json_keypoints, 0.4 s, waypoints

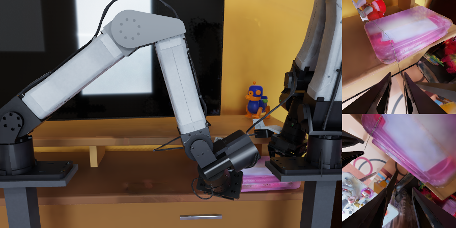R 142 -292 -56, 10 21 -97, 67 -74 -9, 53. L 133 -142 -108, 70 -35 -62, -46 -89 -2, 28. Camera -516 31 232, 98 -5 -21, -5 -100 0
{"right": {"points": [130.2, -316.9, 61.1, 118.1, -265.2, -52.4, 166.7, -318.7, -58.8]}, "left": {"points": [48.4, -100.3, -33.2, 121.7, -163.0, -108.6, 143.4, -120.5, -107.7]}}

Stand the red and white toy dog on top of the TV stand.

{"right": {"points": [129.6, -316.7, 61.6, 118.6, -265.0, -52.0, 166.3, -319.1, -58.2]}, "left": {"points": [58.1, -108.5, -39.7, 131.3, -170.9, -114.8, 152.3, -131.2, -114.0]}}
